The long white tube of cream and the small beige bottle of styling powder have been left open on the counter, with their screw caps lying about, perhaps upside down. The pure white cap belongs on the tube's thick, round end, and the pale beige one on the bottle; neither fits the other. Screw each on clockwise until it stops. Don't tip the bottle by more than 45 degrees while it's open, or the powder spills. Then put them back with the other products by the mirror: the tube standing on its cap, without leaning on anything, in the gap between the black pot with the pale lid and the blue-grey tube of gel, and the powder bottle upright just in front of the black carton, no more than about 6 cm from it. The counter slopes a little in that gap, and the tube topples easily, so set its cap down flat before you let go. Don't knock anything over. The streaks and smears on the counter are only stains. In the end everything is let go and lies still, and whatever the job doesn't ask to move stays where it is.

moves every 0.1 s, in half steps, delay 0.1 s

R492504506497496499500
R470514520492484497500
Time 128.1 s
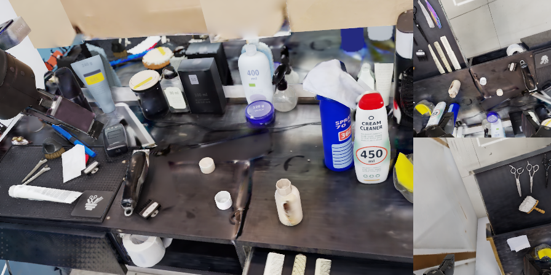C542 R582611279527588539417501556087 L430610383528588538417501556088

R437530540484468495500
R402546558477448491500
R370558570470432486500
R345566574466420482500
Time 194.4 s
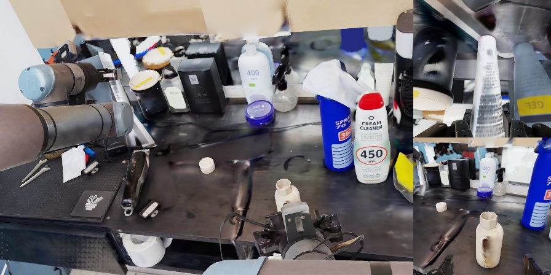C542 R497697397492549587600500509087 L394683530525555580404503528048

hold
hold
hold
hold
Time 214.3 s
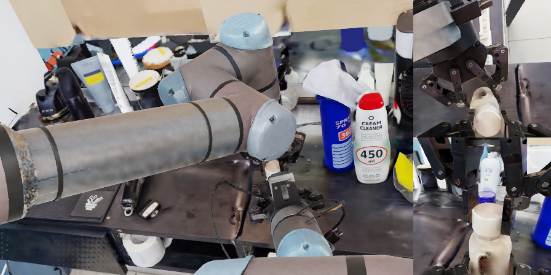C542 R494698414492550586600500509047 L493682413501600500406501534035

R501496502 L499506498499522503490
R500496500 L498506496498514501490
R498496501 L498506496498508501490
L498506496
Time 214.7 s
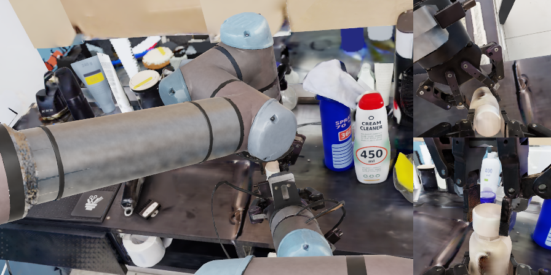C542 R494698414492550586600500509047 L493682413501600500410500543035

L498506496
L498506496
L498506496
L498506496
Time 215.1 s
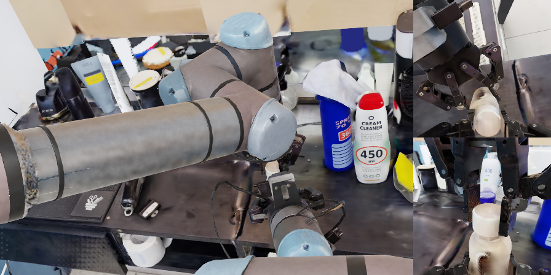C542 R494698414492550586600500509047 L493682413501600500410501544035

L498506496
L498506496
L498506496
L498506496
L498506496499548503490
L498506496499594503490
L498506496499592503490
L498508496499574503490
L498508496498546501490
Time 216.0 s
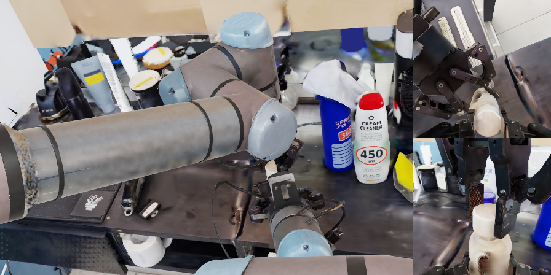C542 R494698414492549587600500509047 L493682413501600500424500566035

L498508496498524501490
L498508496498512501490
L498508496
L498506496
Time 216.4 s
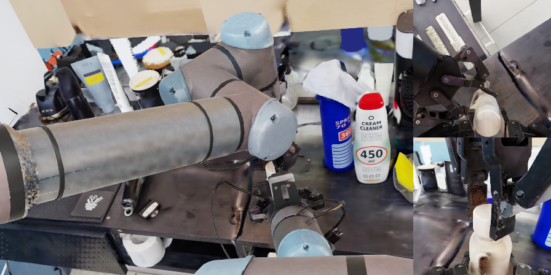C542 R494698414492549587600500509047 L493682413501600500435500576035

L498506496
L498506496
L498506496
L498506496
L498506496
L498506496
L498506496501548502490
L498506496500594500490
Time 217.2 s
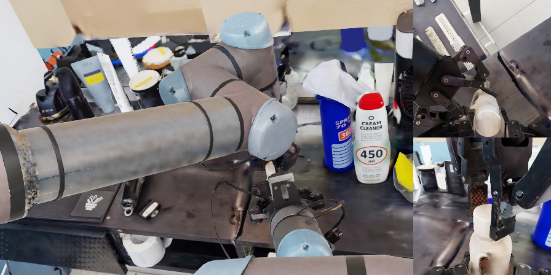C542 R494698414492549587600500509047 L493682413501600500436501577035

L498506496500592500490
L499506498500574500490
L498506496500546500490
L498506496499524503490
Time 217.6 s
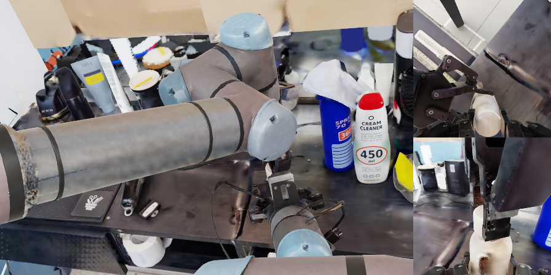C542 R494698414492549587600500509047 L493683413501600500464500593035

L498506496499512503490
L498506496
L498506496
L501506497
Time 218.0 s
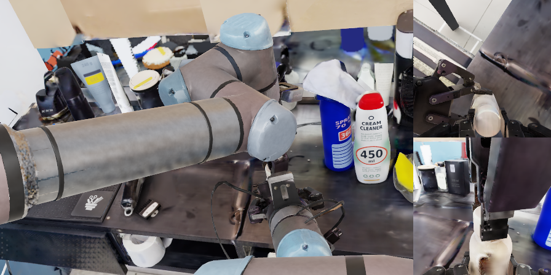C542 R494698414492549587600500509047 L492683413501600500471500596035

L501506497
L501506497
L501506497
L501506497
L501506497
L501506497500548500490
L501506497500596500490
L501506497500592500490
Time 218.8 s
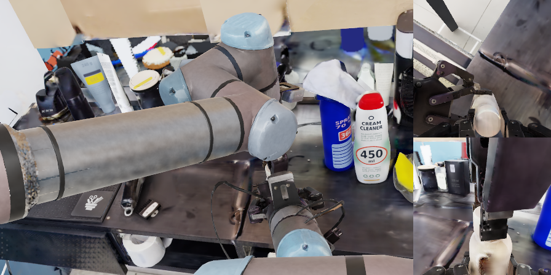C542 R494698414492549587600500509047 L492683413500600500476500597035

L501506497500574500490
L500504496500546500490
L500504496498524501490
L500504496498512501490
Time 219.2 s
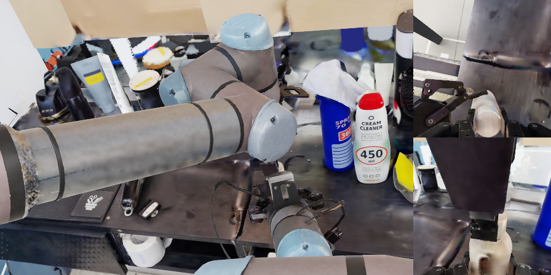C542 R494698414492549587600500509047 L492683413501600500509500600035

L500504496
L500504496
L501504497
L501504497
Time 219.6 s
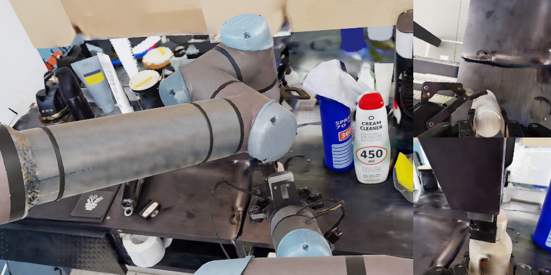C542 R494698414492549587600500509047 L492683413500600500513500599035

L501504497
L501504497
L501504497
L501504497
L501506497
L501508497
L501508497
L501508497500524500490
L501508497500548500490
L501508497500546500490
L501506497500538500490
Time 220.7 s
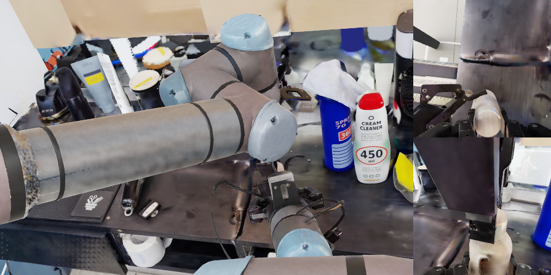C542 R494698414492549587600500509047 L492683413501600500520500598035

L500506496500524500490
L500504496500512500490
L500504496
L500504496
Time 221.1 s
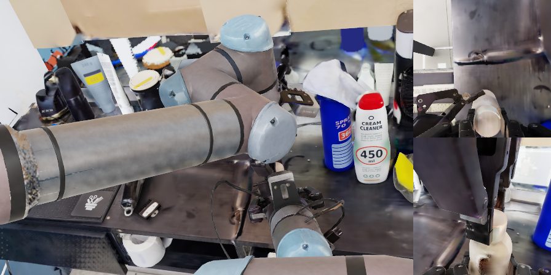C542 R494698414492549587600500509047 L492683413501600500532500595035

L500504496
L500504496
L500504496
L500504496
L500504496
L500504496
L500504496
L501504497
L501506497
L500508496
L500510496
L500510496
L501510497
L501508497
L501508497499512503490
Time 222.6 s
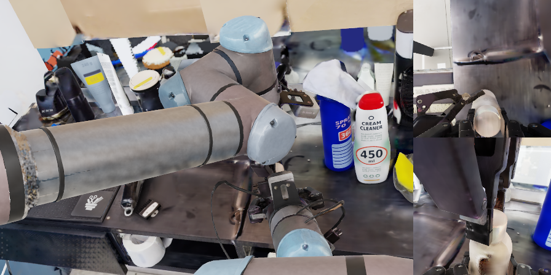C542 R494698414492549587600500509047 L492684413501600500533499595035

L501508497499524503490
L501508497499536503490
L501508497499544503490
L501506497498548501490
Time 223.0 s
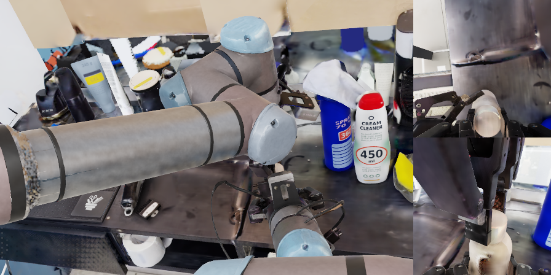C542 R494698414492549587600500509047 L492684413501600500540500592035

L500506496498550501490
L500504496498548501490
L500504496500546500490
L500504496500546500490
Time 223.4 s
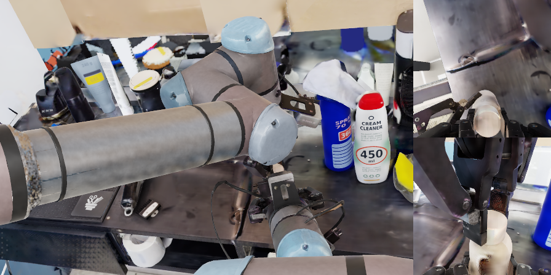C542 R494698414492549587600500509047 L492684413500600500557500582035

L498502496500546500490
L498502496500552500490
L498500496498558501490
L498500496498578501490
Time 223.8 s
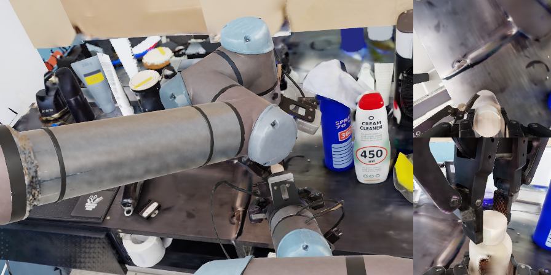C542 R494698414492549587600500509047 L492684413501600500572499569035

L500502496498596501490
L501502497498606501490
L501502497500608500490
L499502498500602500490
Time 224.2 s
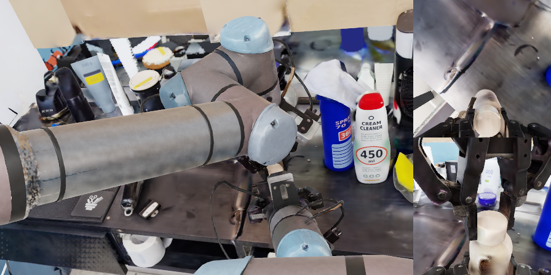C542 R493698414492549587600500509047 L492684413501600500592500539035

L499502498500596500490
R504502500 L499502498500586500490
L499502498500578500490
L498502496500572500490
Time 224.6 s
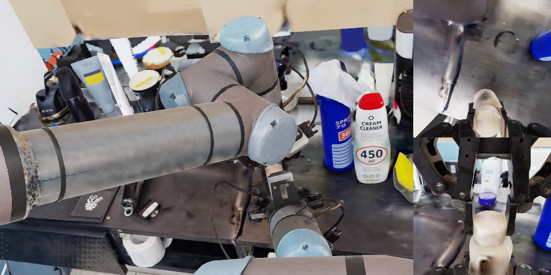C542 R493698414492549587600500509047 L492684413501600500600499499035

L498502496500570500490
L496502497501566502490
L496502497499564503490
L496502497499548503490
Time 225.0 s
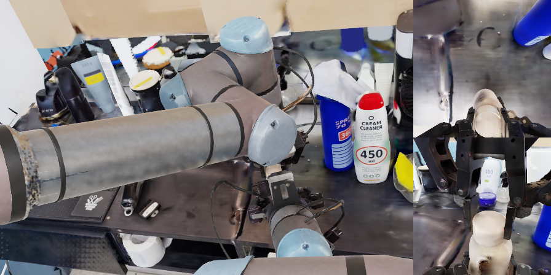C542 R493698415492549587600500509047 L493684413501600500595499470035

L496502497499532503490
L496500497499518503490
L497498499498508501490
L497496499
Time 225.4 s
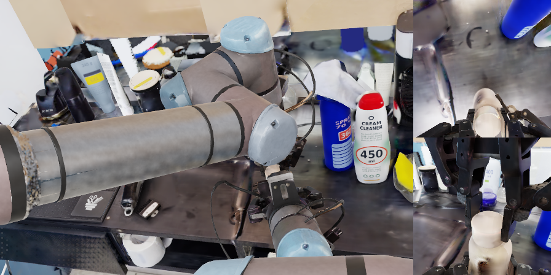C542 R493698415492549587600500510047 L493684413500600500590499455035

L497494499
L497496499
L497496499
R502504499 L497498499
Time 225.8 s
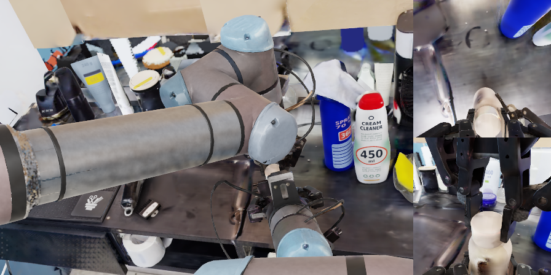C542 R493697415492549587600500510047 L493683413500600499589499455035

R502504499 L497498499
R502504499 L497498499
R502504499
R502504499
R502504499
R502504499
R502504499
R502504499
R502504499
R502504499
R502504499497500499540 L497498499
R502504499497500499540
R502504499497500499540
R502504499498500501540
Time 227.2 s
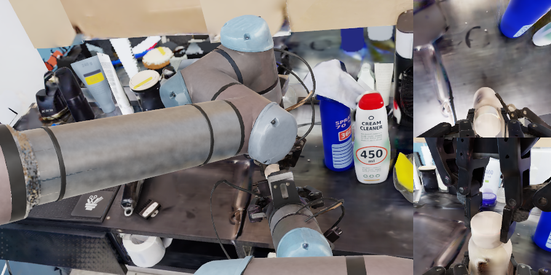C542 R494697415492549587600500509051 L493683413500600499589499455035

R499502498500500500534
R497502499500500500519
R497502499500500500505
hold
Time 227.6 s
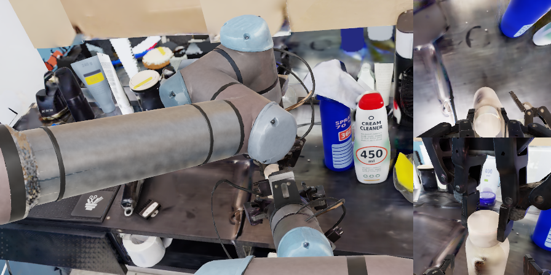C542 R494698415492550586600500509087 L492683413500600499589499455035

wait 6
R501500493
R502498486
R502494478
R503490476
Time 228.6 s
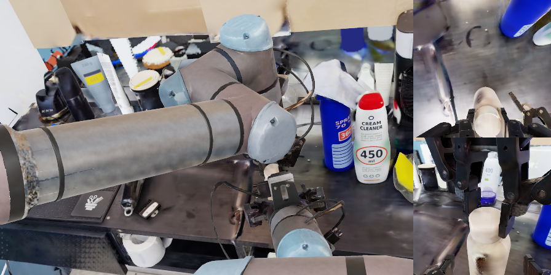C542 R494698414492550586600500509087 L492683413500600499589499455035

R504486478
R504486478
R503488480
R504488482
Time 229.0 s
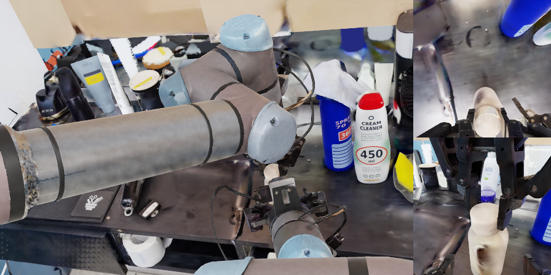C542 R494698411492550586600500509087 L492683413500600499589499455035

R503488485
R503488485
R502488487
R502488487
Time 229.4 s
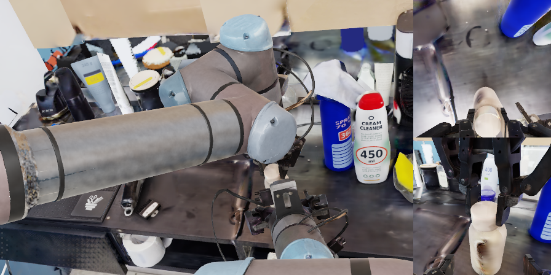C542 R494697409492550586600500509087 L492683413500600499589499455035

R502490490
R502490490
R503490492
R503490492
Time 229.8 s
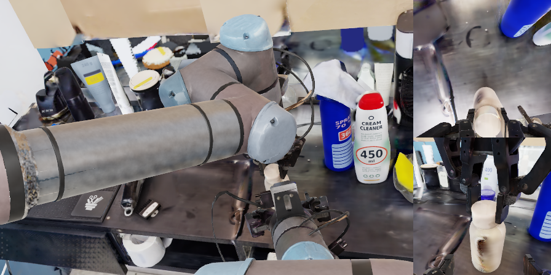C542 R494697407492550586600500509087 L492683413500600499589499455035

R501490493
R501490493
R502490495
R502490495
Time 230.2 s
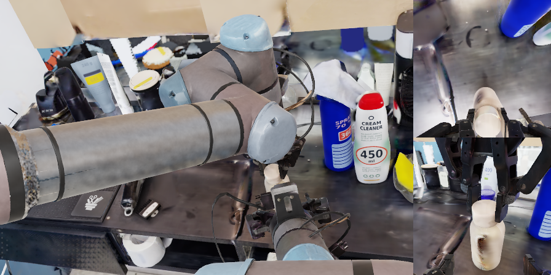C542 R494697406492550586600500509087 L492683413500600499589499455035

R503490494
R503490494
R503490492
R502492495
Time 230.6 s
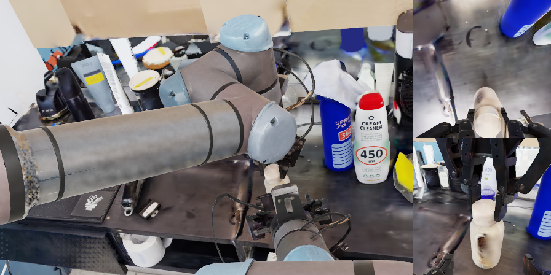C542 R494696405492550586600500509087 L492683413500600499589499455035

R500492496
R501492497
R502492499
R500492500
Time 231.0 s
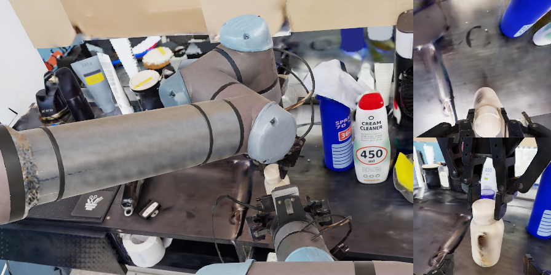C542 R494696404492550586600500509087 L492683413500600499589499455035

R501492502
R501494502
R501494502
hold
hold
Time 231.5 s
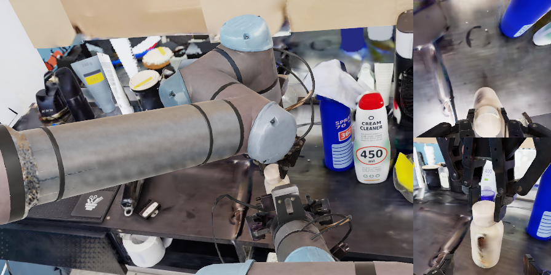C542 R495695404492550586600500509087 L492683413500600499589499455035

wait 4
L498498510
L498496535
L491494574498496501490
L484492621498494501490
